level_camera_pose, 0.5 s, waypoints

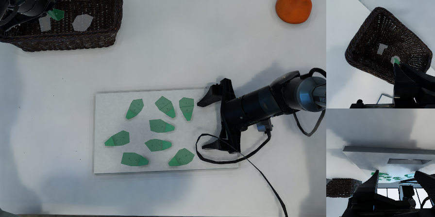R 69 825 244, -65 76 -4, 7 0 -100, 95. L -286 714 483, 1 91 41, 78 -27 56, 13. Camera 851, -3 95 32, 100 3 0
R517706311435576496507500400095 L429678371501591541578473556013

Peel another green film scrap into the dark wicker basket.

R521713309441581494504496400095 L442678344502596528584483551054
